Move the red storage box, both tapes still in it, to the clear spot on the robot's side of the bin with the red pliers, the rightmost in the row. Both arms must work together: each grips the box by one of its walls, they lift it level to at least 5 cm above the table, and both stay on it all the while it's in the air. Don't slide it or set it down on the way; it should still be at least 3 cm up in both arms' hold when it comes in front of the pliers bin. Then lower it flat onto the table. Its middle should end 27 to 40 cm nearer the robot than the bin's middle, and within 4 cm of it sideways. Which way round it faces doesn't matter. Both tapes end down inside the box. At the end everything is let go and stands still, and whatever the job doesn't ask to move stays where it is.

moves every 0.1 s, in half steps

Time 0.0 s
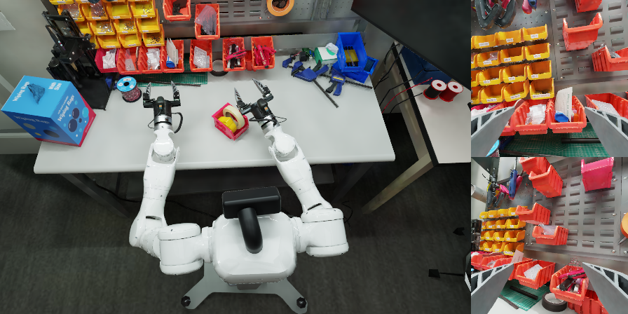C562 R504730453450472582587492550082e574769323 L418733461490483598598512512081e417759310

R505506495498498499460 L513504495492506502460
R509514488493496496460 L529508491486510503460
R518522479488494495460 L545506483479518505460
R521526475486494493466 L557512480473522506470
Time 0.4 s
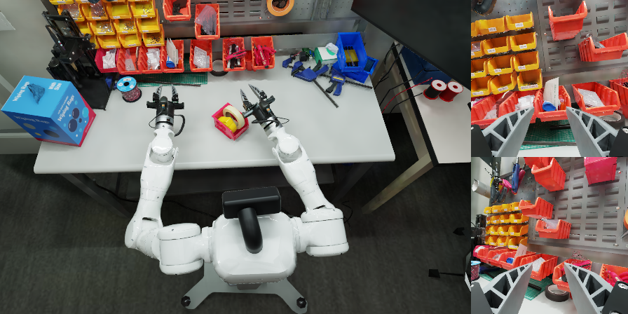C562 R506734451447479582585492553031e578769321 L425736459499496600599515501031e413757309

R523530474486494491478 L559506478473524506482
R520528473486492491491 L563506479473524506493
R520530473486492491500 L561504479473524508500
R522530472486492491500 L561506479473524506500
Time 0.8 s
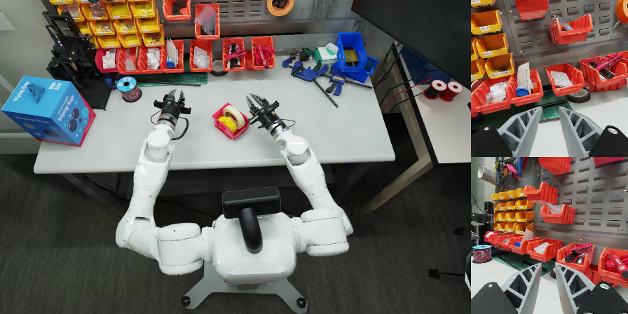C562 R509740445441491580581493558016e585768317 L437740454516518597597517481019e408752309

R520530473486492491500 L561508479473524506500
R520530473486492493500 L561508479473524506500
R518532473486492493500 L561510481473524506500
R516534474486494491500 L559512482473524506500
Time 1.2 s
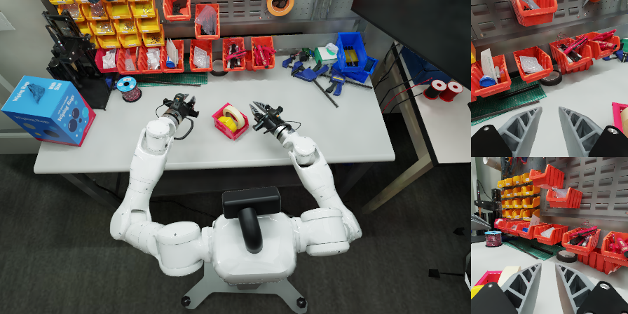C562 R513747440437503577577495563016e591766314 L450743449531538587591515461019e405745315

R514534474486492491500 L556516483471524507500
R512534473486492491500 L556518483471524507500e486438546
R513536476486492491500 L554520485471522509500e489432548
R505532478486492493500 L544522487474520510500
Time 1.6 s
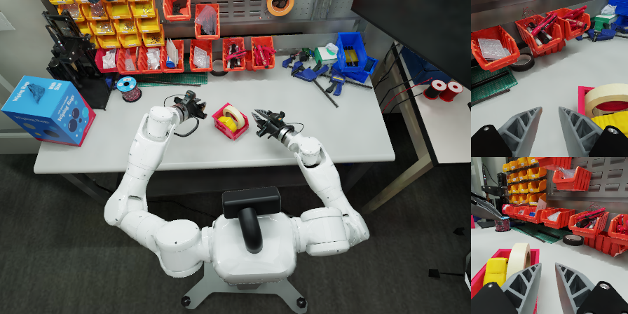C562 R514754435433514573573497568016e596763313 L462748445543557570582509443019e403735324

R505522488490496494500 L529512493483514506500
R500518492493496496500 L524512496486510503500
R496518491493496497500 L523518494486510503500
R496518493493496497500 L523518494486512503500e499456523
